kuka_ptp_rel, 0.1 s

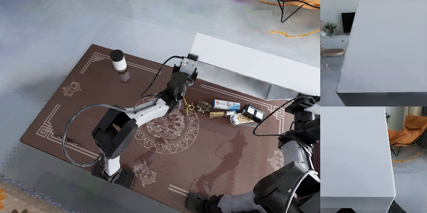R joints -31 108 70 38 -29 4, 515 -448 274, 100 -5 0, -5 -100 -7, 15. L joints -28 110 73 43 -25 6, 539 30 298, 100 -5 9, -5 -100 -5, 14. Camera 41 12 828, 40 13 -91, 30 -95 0

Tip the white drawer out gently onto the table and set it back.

R: PTP_REL {A1 0.00, A2 -0.10, A3 0.06, A4 -0.33, A5 -0.01, A6 -0.08}
R: GRIP(0.0)
L: PTP_REL {A1 0.01, A2 0.05, A3 -0.03, A4 0.17, A5 0.00, A6 0.02}
L: GRIP(0.0)
